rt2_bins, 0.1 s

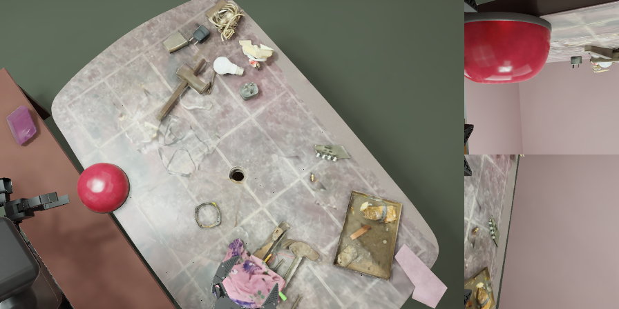R 485 -333 260, 92 28 -26, 29 -96 -1, 108. L 167 173 64, 93 -36 -1, -3 -10 99, 108. Camera 417 -301 1476, 15 19 -97, 79 -61 0

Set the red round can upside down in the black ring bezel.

0 128 128 128 128 128 128 0 130 127 125 125 130 132 0
